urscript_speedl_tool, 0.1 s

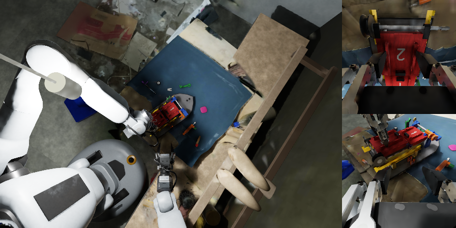R -27 966 -38, -1 56 83, 100 -1 2, 59. L -97 993 87, 12 99 10, -58 -1 81, 55. Camera 1087, 0 99 13, 100 0 0

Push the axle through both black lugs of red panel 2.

speedl(in_tool([-0.029, -0.004, 0.017, 0.00, 0.00, 0.00]), a=5) # right
rq_move(100) # right
speedl(in_tool([0.000, 0.000, 0.000, 0.00, 0.00, 0.00]), a=5) # left
rq_move(219) # left
